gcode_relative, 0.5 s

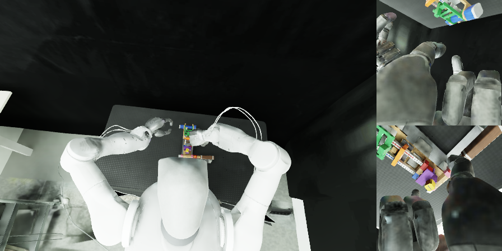R 436 -43 197, 26 1 -97, -2 -100 -1, 70, tips -52 -56 201, -49 -137 199, -21 -77 97, -3 -80 91, 17 -87 79. L 506 117 230, 20 -63 -75, 97 4 22, 19, tips -42 87 192, -41 112 193, -20 80 100, 0 82 91, 19 85 84. Camera 52 -12 1242, 43 2 -90, 10 -99 2

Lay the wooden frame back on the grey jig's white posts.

T1 G91 G1 X0.1 Y-0.3 Z0.7 A0.0 B0.1 C0.2 S72.3
T2 G91 G1 X0.1 Y1.9 Z0.7 A0.0 B0.0 C0.0 S19.3
